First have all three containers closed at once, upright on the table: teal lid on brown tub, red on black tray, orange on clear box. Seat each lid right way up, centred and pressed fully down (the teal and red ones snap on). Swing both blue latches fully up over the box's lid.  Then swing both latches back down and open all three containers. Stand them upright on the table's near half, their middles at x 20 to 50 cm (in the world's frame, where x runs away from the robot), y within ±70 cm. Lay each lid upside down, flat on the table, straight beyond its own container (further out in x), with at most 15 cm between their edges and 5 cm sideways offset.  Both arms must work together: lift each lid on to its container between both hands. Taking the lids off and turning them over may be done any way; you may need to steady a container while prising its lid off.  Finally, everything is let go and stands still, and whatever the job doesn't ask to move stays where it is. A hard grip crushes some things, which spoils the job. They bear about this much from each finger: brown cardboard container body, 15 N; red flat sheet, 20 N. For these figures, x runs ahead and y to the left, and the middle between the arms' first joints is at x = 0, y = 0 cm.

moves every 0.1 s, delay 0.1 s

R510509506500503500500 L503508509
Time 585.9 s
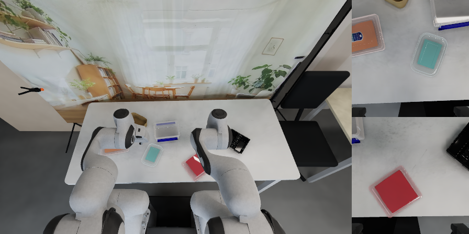C556 R546740366501600499600499501079e544655251 L435742367498600497600502498078e433655254

R521517513500507500500 L507516519500499500500
R531526519500510500500 L510525528500498500500
R527525515499509500500 L510524524
R528529516498509499495 L513526527498497500491
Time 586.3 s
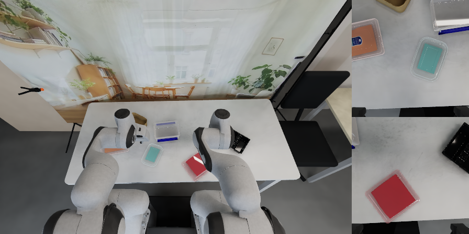C556 R551743369500600501600500496078e544653255 L435744371498600500600502498078e433653257

R529530519498510499495 L515527530498496499491
R534532522499511499500 L517529534499496499500
R527525518498509499500 L515524527498497499500
R529526519498509499500 L515525529498497499500
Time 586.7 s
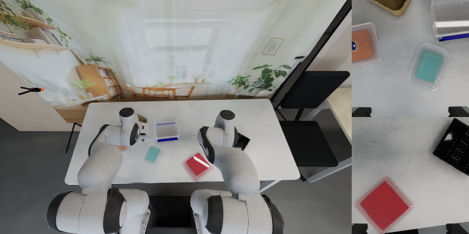C556 R559750373500600501599500487071e544650264 L438751377498600500600502499068e434650269

R530527522498510499500 L515526531498496499500
R534530524499511499500 L516529535499496499500
R528525519498509499500 L514525527499496499500
R529527520498509499496 L515527528498496499491
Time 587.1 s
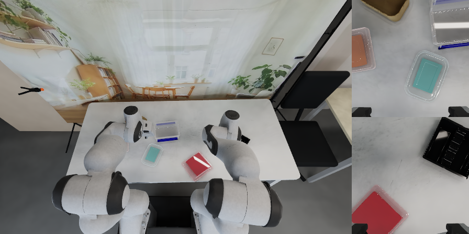C556 R566757377500600501598500478071e545648275 L441757385498600500600502501068e434648281

R531528522498510499500 L516528530498496499491
R535531525499511499500 L517530534499496499500
R528526520498509500505 L514526528499497499500
R529528520498509500500 L514528529499497499496
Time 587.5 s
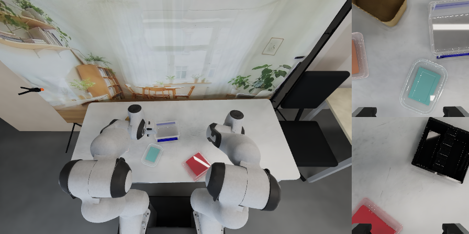C556 R575763382500600501595500470064e548647286 L444763392498600500600502503059e435648292

R530529522499510500500 L514529531499497499500
R534532525499512500500 L516531534499496499500
R526527520499510500500 L514526528499497499500
R528529521499510501496 L514528529499497500496
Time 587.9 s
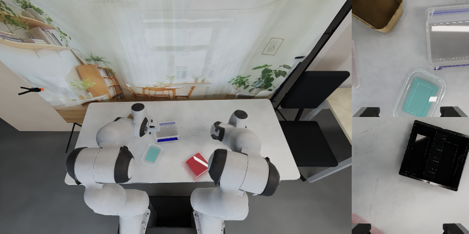C556 R583769387501600501592499462064e551649297 L446769399499600500600501505053e436649303

R529530523499511501500 L514530531499496500500
R534533525499512501500 L515532534500496500500
R527527520499509500506 L512527528
R528530520499509500500 L512528528
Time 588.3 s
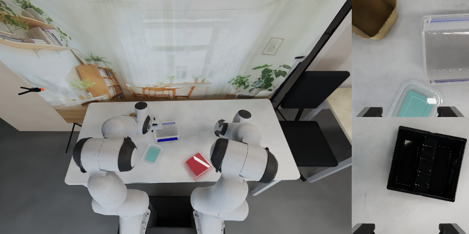C556 R591776392501600501589500454058e554651308 L450775406500600500600500508048e436652314

R528532521500510500500 L512529529500498501500
R529533522500511501500 L512529530500497501500
R525529519500509501500 L511525526
R521529516499508500500 L509523522500498501494
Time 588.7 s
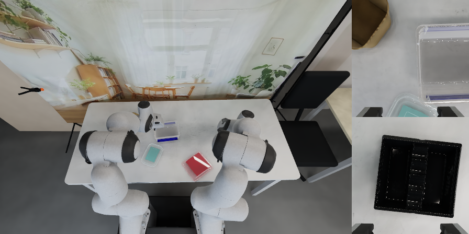C556 R598783396500600501584500446060e557655317 L452781413501600500600499509048e437656323

R517527514500506500500 L507519519500498501494
R514525512500505500500 L506517516
R513522510500505500500 L506514514
R511519509500504500500 L505513512
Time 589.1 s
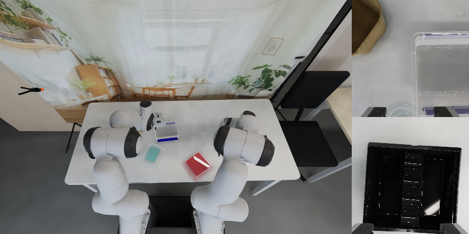C556 R602789399501600500582500443060e560659324 L454785417501600499599499510041e438659328

R510517508500504501500 L505512510
R509515508500504501500 L504512509
R508515507500504501500 L504512509
R508515507500503500500 L504512509
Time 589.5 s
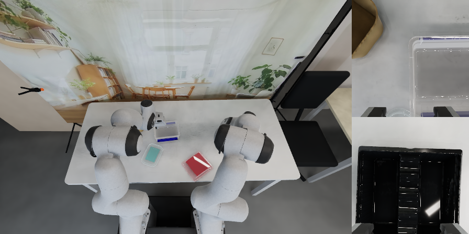C556 R605792400501600500580499441060e561661328 L455786419501600499599499510041e438660330

R507514506501503500500 L504511508
R505512506 L503510507
R504509505 L502509506
R503507504 L502508505
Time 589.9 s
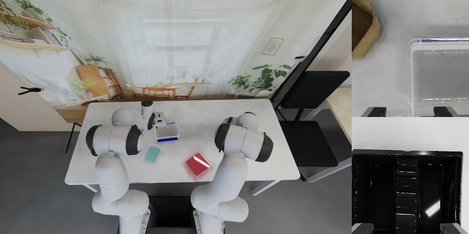C556 R606794401501600500580499440060e562663330 L455787420501600499599499511041e438661332

R502506504 L502507504
R502506503 L501505503
R502506503 L500502502
R502506503
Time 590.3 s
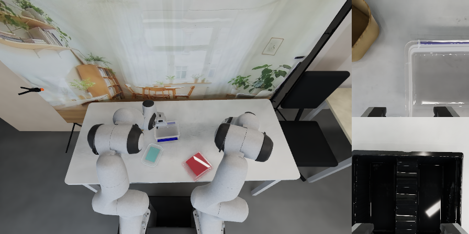C556 R606794401501600500580499440060e562663330 L456789421500600499599500511041e439662334

R502506503 L498498500
R502506503 L499498499
R501506503 L500499498
R501505502 L500499498
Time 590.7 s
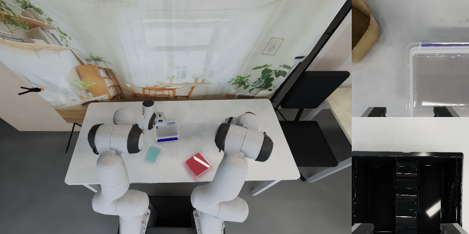C556 R606795401501600501579500439060e562663330 L456789421500600500599500511041e439662334

R500503502 L500499498
L500499498
L500499498
L500499498
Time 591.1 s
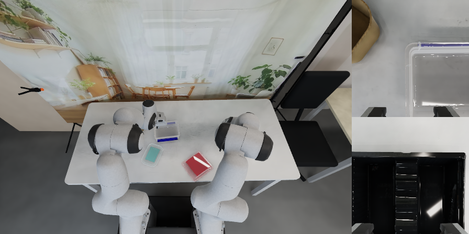C556 R606796402501600501579500438060e563664331 L456789421500600500599500511041e439663334

L500499498
L499499498
L499499498
L499499498
L500499498
L500499498
L500499498
L500499498
L500499498
L499499498
R501514502 L499513499
R502528505 L499527500500499500500
R502535504 L499535501
R502537504 L500539502
R502533503 L501538502
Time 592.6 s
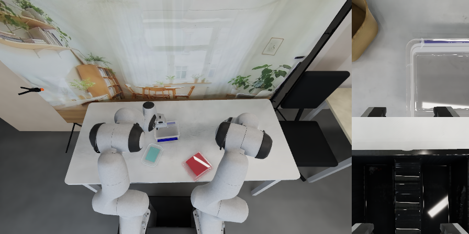C556 R606802402501600501578500437060e564667335 L456795421500600499599500512041e439664337

R503529503 L501535504
R503518503500498500495 L501524505500499500495
R503510503500498500495 L501514507501499500495
R503503502500498500495 L501507508501500500495
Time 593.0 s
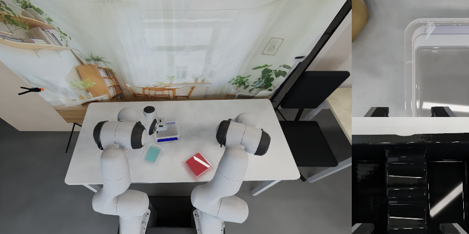C556 R606811403501600500577500437054e566672340 L456804419500600499599500512035e440669342

R502499502500498500495 L500503508501500500495
R502498501500498500495 L500502507501500500495
R501498501500498500495 L500503506500500500495
R501499500500498501495 L500503505500500500495
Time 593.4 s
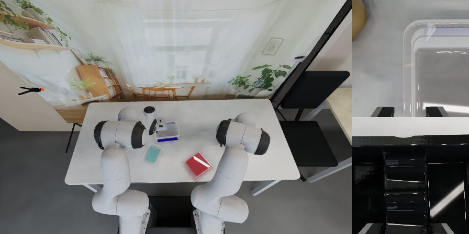C556 R607811403501600500577500437042e567673340 L456804420500600499599500512025e440669342

R501499500500498501495 L500503505500500500495
R501499499500497501495 L500503505500500500495
R501499499500497500495 L500503505500500500495
R501499499500497500495 L500503505500500500495
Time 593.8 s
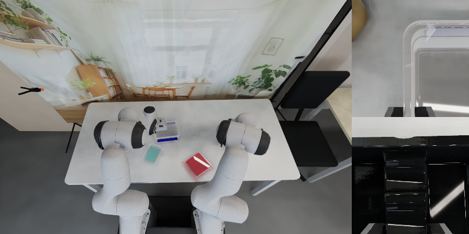C556 R607811403500600501577500436036e567673340 L456804420500600499599500512010e440669342

R500499499500497500507 L500503504500500500495
L500503503500500500495
L500503502500500500495
L500503501500500500495
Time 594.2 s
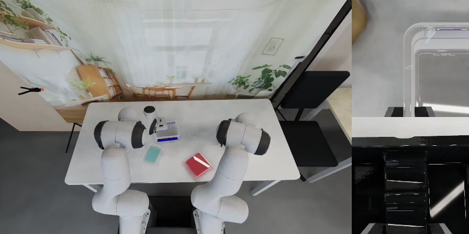C556 R607811403500600501577500436036e567673340 L456804421500600500599500512008e440669343

L500503501500500500507
L500503501
L500503501
L500503501
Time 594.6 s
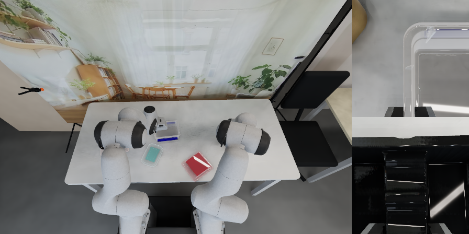C556 R607811403500600501578500438036e567673340 L456804421500600500599500512008e440669343

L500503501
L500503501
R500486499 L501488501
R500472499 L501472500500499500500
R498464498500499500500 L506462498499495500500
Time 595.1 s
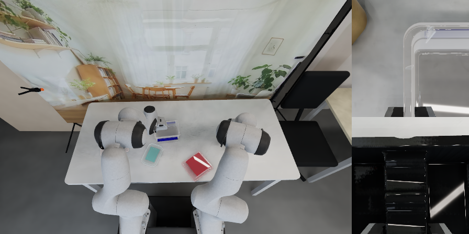C556 R607810404500600501579500439036e567672340 L456804422500600500599500512008e440669342

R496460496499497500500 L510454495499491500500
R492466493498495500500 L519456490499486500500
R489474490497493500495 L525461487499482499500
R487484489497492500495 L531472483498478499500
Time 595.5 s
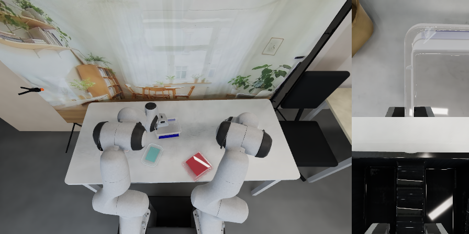C556 R607802405500600503580502441028e565668336 L459796423499600501598500521006e441666339

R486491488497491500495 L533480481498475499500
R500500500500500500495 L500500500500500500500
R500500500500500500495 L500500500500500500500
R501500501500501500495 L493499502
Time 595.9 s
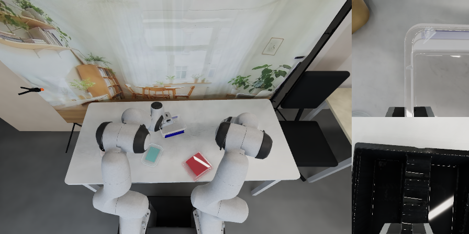C556 R605800404500600502584502445011e564666334 L467794422499600501594501534006e444665337

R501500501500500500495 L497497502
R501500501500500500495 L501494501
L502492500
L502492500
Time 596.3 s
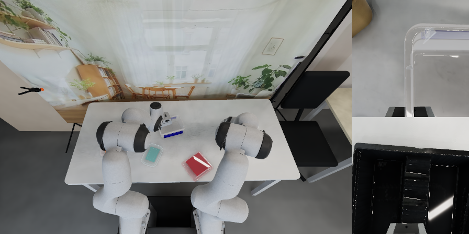C556 R605800404500600502583502445000e564666334 L465795422498600501594502535006e445666338

L502492500
R502500501500501500512 L512485498501493499500
R503500502500502500512 L522477497501485498500
R504500502500503500522 L531476494501478498500
R504500502499504500512 L535475490500475498500
R503501502499504500519 L535478486499473498500
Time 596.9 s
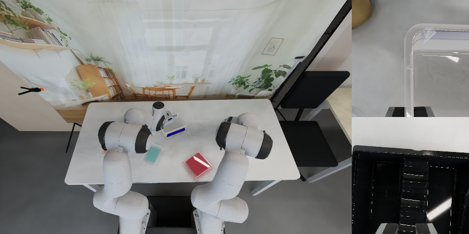C556 R606799404500600503583502444019e564666334 L471794423498600503588500547006e447666337

R503501502499505500513 L534481483498473498500
R503502502499505500520 L533483483498472497500
R504502502498505500513 L532484483498472497500
R505502502498506500519 L532484483498472497500
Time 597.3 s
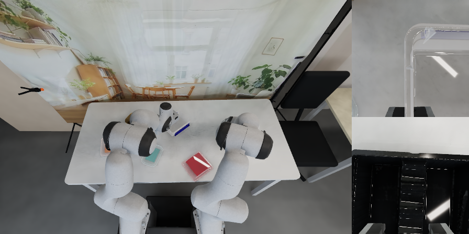C556 R606799405500600503582502443042e564666334 L482792420498600503572499569006e452666335

R505503502498506500512 L532484483498472497500
R504512501498505500508 L533485484498472498500
R502522501498504500500 L533485484498472498500
R502530501498503500500 L533486484497472497500
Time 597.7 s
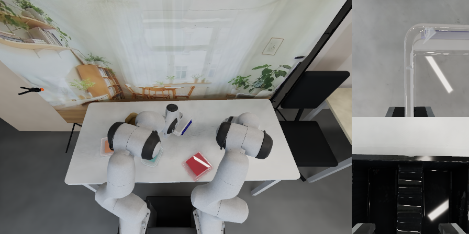C556 R607800405500600503580502440057e565667335 L492792417499600503551498586006e456666333

R502535502498503500500 L533487485497472497500
R502530503 L533488485497472497500
R501524504 L533489486497472498500
R501518505 L534490486497472498500
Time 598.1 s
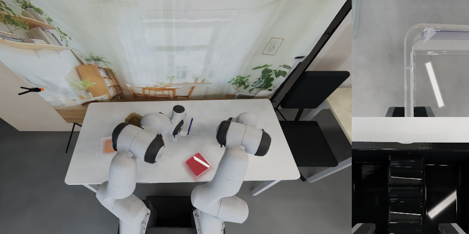C556 R608808404500600501580500439057e566672339 L502790413499600503525497597006e460666331

R501514505 L534491487497472498500
R501510504 L534492487497472498500
R501507503 L534492488497472498500
R501504503 L532496488497473498500
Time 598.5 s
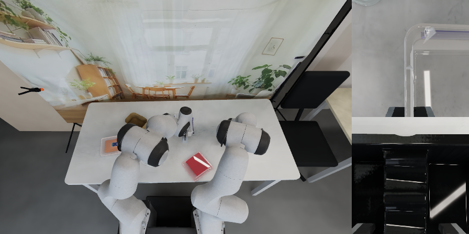C556 R608812404500600501579500439057e567674341 L513790409499600503498497600006e465667329

R501502503 L531500489497475498500
R500502503 L525510491497479498500
R500502503 L518516493497484498500
R500502502 L513518496497488498500
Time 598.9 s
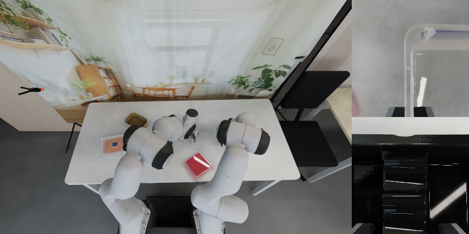C556 R608812405500600501579500439057e567674341 L522793406499600502475497597006e470669329

R500502502 L508515499498492498500
R500502502 L505512501499495498500
R500502502 L504504501500497497500
R500502502 L504502501500497497500
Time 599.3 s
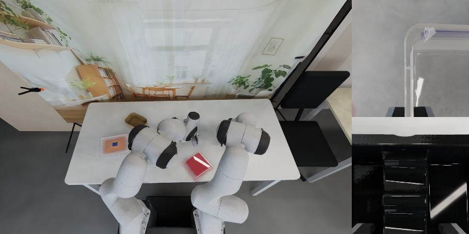C556 R608812405500600501579500439057e567674341 L523800405498600501469499595006e473673331

R500502502 L504500500500497497500
R500502502 L504501499499498497500
R500502501 L503503499499498497500
L503504498499498497500
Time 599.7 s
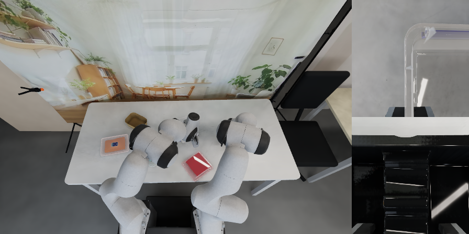C556 R608812405500600501579501439057e568675342 L523801406499600502468498595006e474674332

L503506498499498497500
L503506498498498498500
L502504497498498498500
L502501497498498498500
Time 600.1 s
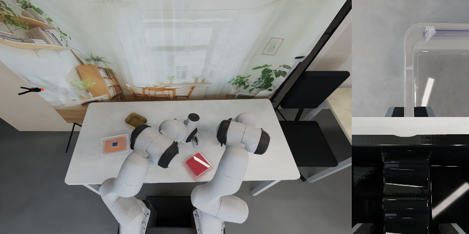C556 R608813405500600501579501438057e568675342 L524803406499600502468498595007e475675332

L502500497498498497500
L502499497498498497500
L502499497498498497500
L502499497498499498500
L502499497498499498500
L502499497498499498500
R500499500499500500495 L502499497498499498536
R500499500499500500495 L502499497498499498536
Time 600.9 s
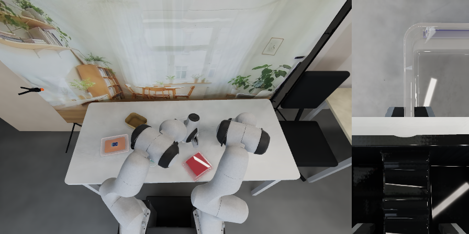C556 R608813405500600501579501438056e568675342 L524804406499600502468498595013e475676332

R500499500499499500495 L502498497499499498523
R500499500499499500495 L502496498
R500499499499499500495 L501495499
R500500499499499500495 L500495500
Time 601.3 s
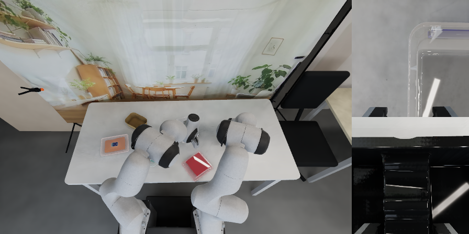C556 R608813405500600501578501438042e568675342 L524804405500600501466499594040e476676333

R500500499499499500495 L500495500
R500500499499499500495 L500496500
R500500499499499500495 L499496499
R500500499499499500495 L499496499
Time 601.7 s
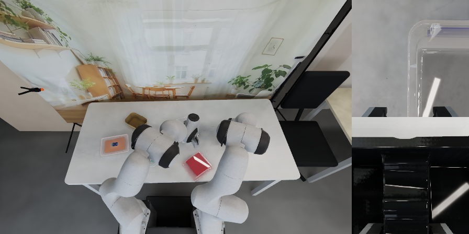C556 R608813405500600501578501438038e568675342 L524804406500600501466499594040e476676333

R500500499499499500495 L499497499
R500500499499499500508 L499497499
L499497499
L498482497
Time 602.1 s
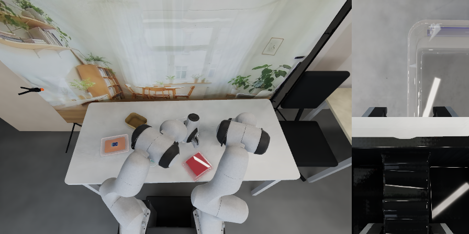C556 R608813405500600501578501438038e568675342 L524804406500600501466499594040e476676332

L497467495
L496461493500500499500
R497496498499498500500 L491460479499498498500
R495493497500495500500 L486463466499497498500
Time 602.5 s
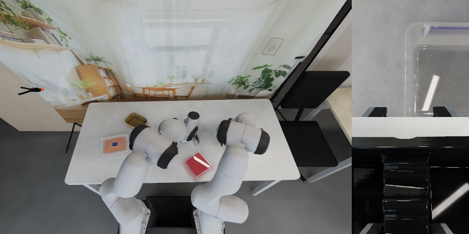C556 R608813405500600501579500439038e568675342 L526798407502600503466498594040e474673330

R489492495500491500500 L482473453499495497507
R484491494500487500500 L480481445500493496507
R482491493500488500500 L482488450501493496500
R479491491500486500500 L482493448502493496500
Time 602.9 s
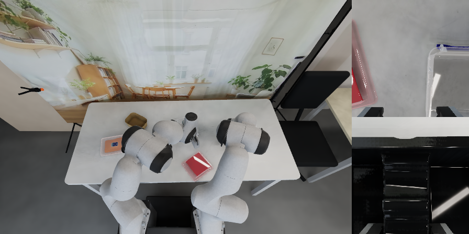C556 R606813405501600500584500445038e567675342 L523791397506600502464500593046e469665324

R478491490501485500500 L483495447502492496500
R478491489501484500500 L484495447502492495500
R478491489502484500500 L485495444502492495507
R478491490502483500500 L485495443503492494507
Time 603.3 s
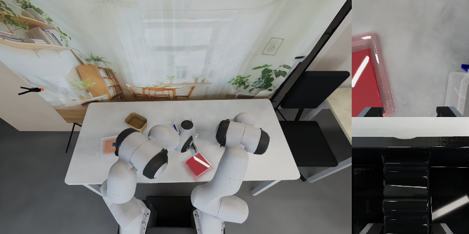C556 R601812404500600498591499458038e566673341 L519791385510599505459500591048e465660317

R478492490503484500500 L486494444503492495500
R479492490503484500500 L486494443503492495500
R479492490503484499500 L486494443503492495500
R480491490503483499500 L487495443503492494500
